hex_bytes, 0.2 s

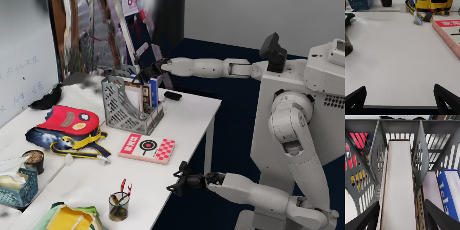R -210 1079 1928, -77 57 29, 34 -1 94, 59. L -1 1278 1317, -87 34 34, 36 0 93, 89. Base. Camera 1360, 0 56 83, 100 0 0

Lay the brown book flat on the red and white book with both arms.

80B80984B8018068085A6800800800800800800031800800800
